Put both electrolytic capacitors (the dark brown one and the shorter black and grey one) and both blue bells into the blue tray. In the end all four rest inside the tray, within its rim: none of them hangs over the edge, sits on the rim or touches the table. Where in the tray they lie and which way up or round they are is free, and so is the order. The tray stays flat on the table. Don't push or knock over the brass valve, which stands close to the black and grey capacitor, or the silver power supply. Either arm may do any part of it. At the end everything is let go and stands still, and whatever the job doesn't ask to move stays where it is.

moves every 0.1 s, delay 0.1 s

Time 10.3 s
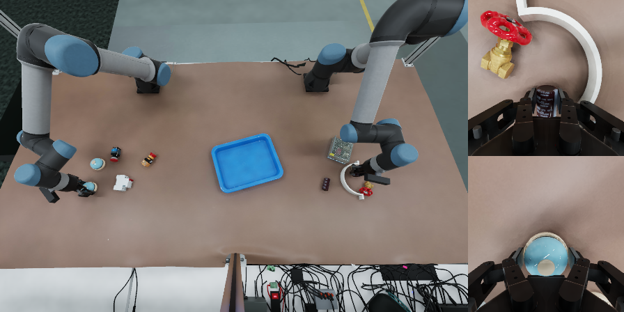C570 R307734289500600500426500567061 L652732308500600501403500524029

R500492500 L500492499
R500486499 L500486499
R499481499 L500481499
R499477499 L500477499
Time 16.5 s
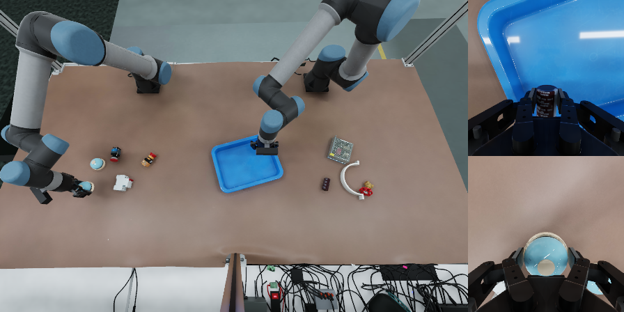C570 R321717286500600500426500567061 L531718336501600500400501504029

R604500481
R643500484
R613500489
R655500496
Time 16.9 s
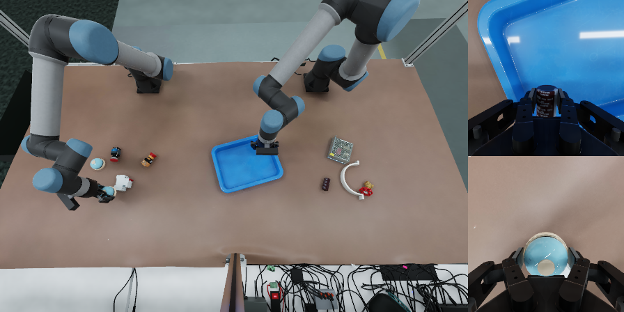C570 R349717280500600501425500566061 L531718335501600500400501504029

R622500499
R664500512499498500490
R628500512
R666500529
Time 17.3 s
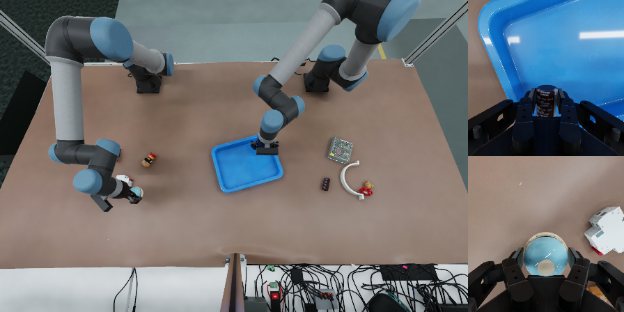C570 R382718280500600501424500565061 L531717335501600500400501504029

R629500525
R662500544
R625500537
R652500557500499500490
